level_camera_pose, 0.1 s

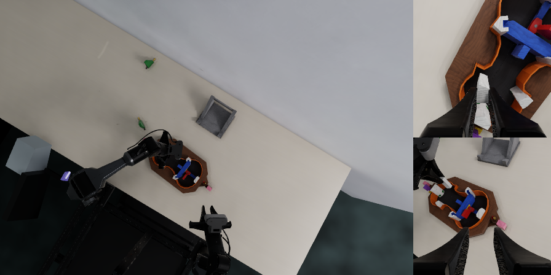R -2 1070 -200, -17 72 67, 96 29 -7, 29. L -180 1206 37, 18 98 -4, -11 -2 -99, 15. Camera 1314, -1 100 8, 100 1 0
R500767200483572567596529493029 L455801259518598496489498401015

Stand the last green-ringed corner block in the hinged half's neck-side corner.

R500767200483572567595529493030 L455803260517599498485500401000
